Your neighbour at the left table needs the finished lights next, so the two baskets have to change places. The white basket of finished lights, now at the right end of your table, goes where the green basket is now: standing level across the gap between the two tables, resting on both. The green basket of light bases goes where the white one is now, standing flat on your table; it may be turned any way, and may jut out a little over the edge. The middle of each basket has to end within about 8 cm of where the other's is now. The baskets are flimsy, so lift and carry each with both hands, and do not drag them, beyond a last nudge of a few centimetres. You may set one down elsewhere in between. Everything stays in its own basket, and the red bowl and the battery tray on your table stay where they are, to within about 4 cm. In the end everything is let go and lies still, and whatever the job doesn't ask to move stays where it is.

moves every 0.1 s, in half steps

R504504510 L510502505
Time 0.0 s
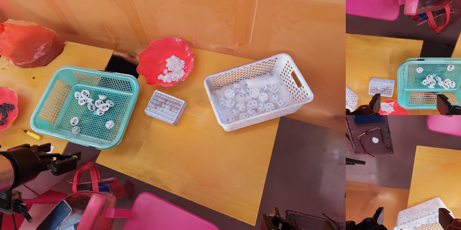C565 R537638253511589545403500525087 L403636290511588546404499526088

R508506521500496500500 L520506509498496501500
R519514550500492500500 L550514524496492500500
R528522577500488500500 L577522537494488501500
R543534617500482500493 L616532555491482501493
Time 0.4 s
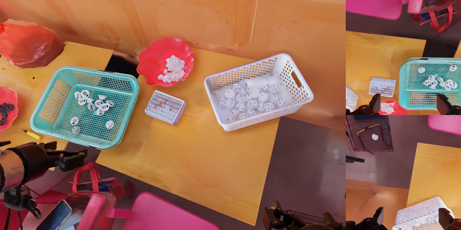C565 R539640257510589545403500522087 L408638293510589545403499524088

R555542647500478500493 L646540570489478502493
R562550671500476500489 L671546580489474502489
R567554686500474500490 L687552587487472501490
R570558694500472500492 L695554589487470501492
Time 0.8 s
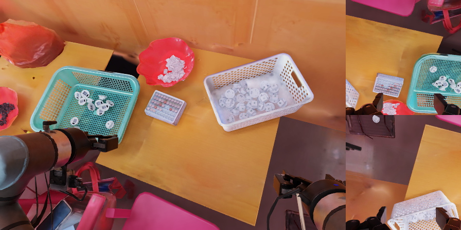C565 R546645276506589545401500513079 L426643302505591541401499514079

R573558699499470498492 L699556591487470501493
R572560702499470498492 L700558593487470501493
R572560702499470498492 L703558594486470499493
R572564702500470500492 L701560595486470499492
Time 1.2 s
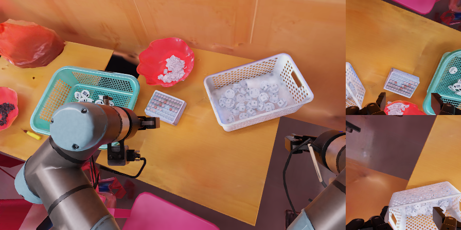C565 R554651297501589545400500502073 L447649312500593537400499503073

R572566702500470500493 L701564595486468499492
R571570703500470500493 L699570594485470498492
R569574704500470500493 L696574593485470498492
R565582702500472500493 L689584593486470497493
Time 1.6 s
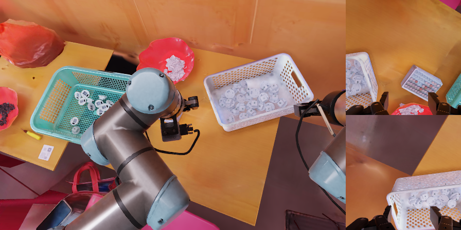C565 R563660324495589545401500488064 L474657325496595530401500488064

R561590699500472500493 L680592591486472497494
R551592678500476500495 L653596582489476497495
R540594656500480500495 L627598572492480498495
R525582616500486500500 L587586554494486499500
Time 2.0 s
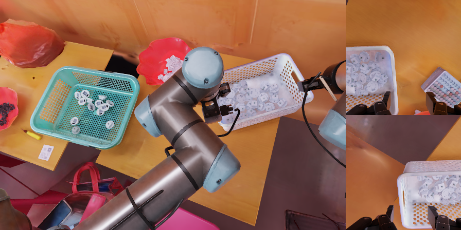C565 R570670346490589544402500478058 L492668335494597525402500478059

R514570583500492500500 L556574538497492499500
R508548551 L534550524
R503530528 L518532515
R502516515 L510518508
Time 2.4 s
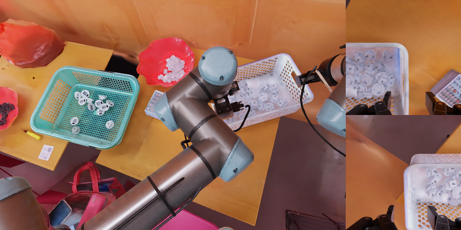C565 R571677353489589544403500476057 L497675338494597524403500476058

R501508509 L505508504
R500504504 L504504502
hold
hold
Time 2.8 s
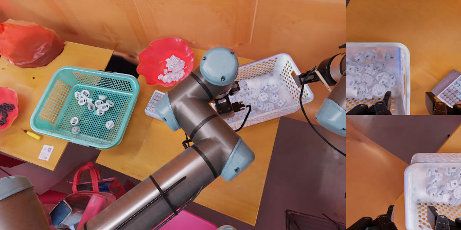C565 R571678354489589544403500476057 L498676339494597524403500475058

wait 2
R500512507 L499510503
R497522514 L499522506
R493546528500498500500 L497550514500498500500
R489570540 L494578520
R488582545 L493590523
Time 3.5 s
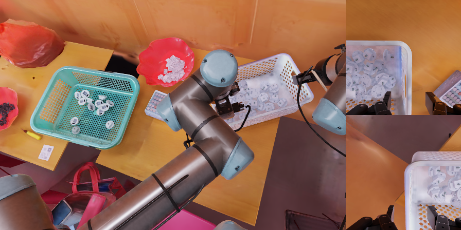C565 R570683357489589544403500475057 L498681340494597524403500475058

R488588545 L491596524
R489576540 L491584520
R492564533 L493572516
R494540520500500500460 L495546510498500501460
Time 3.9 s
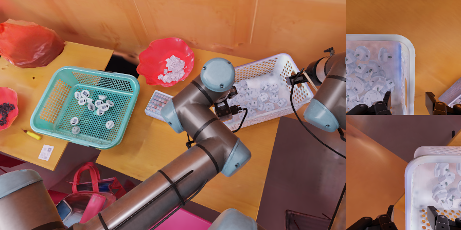C565 R569692361488589544403500475057 L497691343494597524403500474058

R497520511500500500460 L496526505498500501460
R499508506500500500460 L498512501498500501460
L497506499
R500500500500500500460 L499502498500500500460
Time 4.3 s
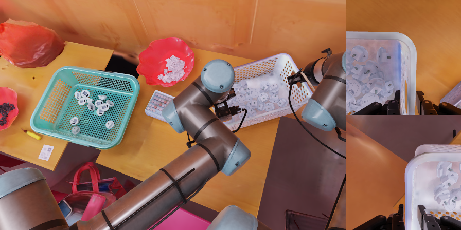C565 R569694363488589544403500475021 L497693343494597523403500474023

R500500500500500500474 L497502499500500500473
R500500500500500500483 L499502498500500500483
R500500500500500500483 L499502498500500500483
R496500500500498500486 L498498497500500500487
